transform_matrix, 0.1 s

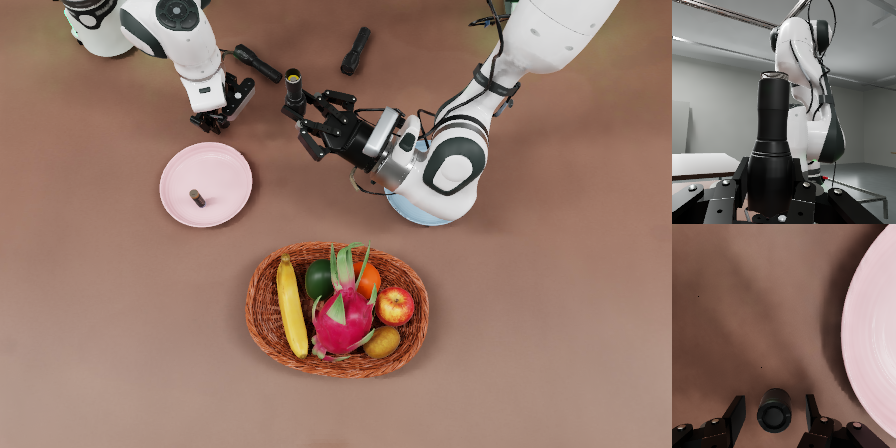R 243 -242 14, 0 0 -100, 86 -51 0, 55. L 362 -52 272, -44 -84 32, -89 46 0, 37. Camera 856 33 1050, -33 -2 -94, 0 100 -2
right matrix: 0.512 0.859 -0.001 0.243 0.859 -0.512 0.003 -0.242 0.002 -0.003 -1.000 0.014; gripper: 0.055
left matrix: 0.151 -0.887 -0.437 0.362 0.281 0.462 -0.841 -0.052 0.948 0.004 0.319 0.272; gripper: 0.037

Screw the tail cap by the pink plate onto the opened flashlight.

right matrix: 0.512 0.859 0.000 0.243 0.859 -0.512 0.003 -0.242 0.003 -0.001 -1.000 0.014; gripper: 0.016
left gripper: 0.000
